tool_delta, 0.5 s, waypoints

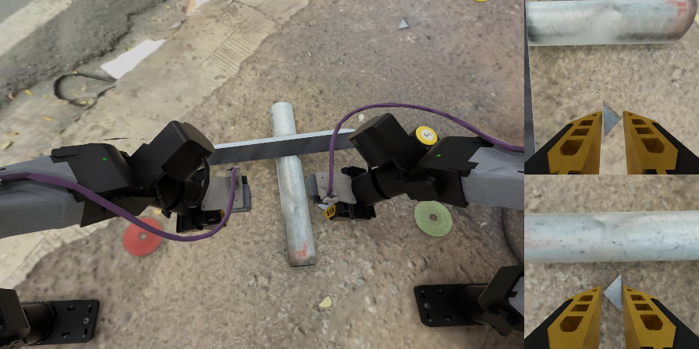R 144 517 151, -50 86 -4, -7 0 100, 21. L -67 490 132, 50 87 2, 8 -2 -100, 22. Camera 547, 2 92 39, 100 -2 0

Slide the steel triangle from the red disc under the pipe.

R502500520501506499495 L500500500500500500495
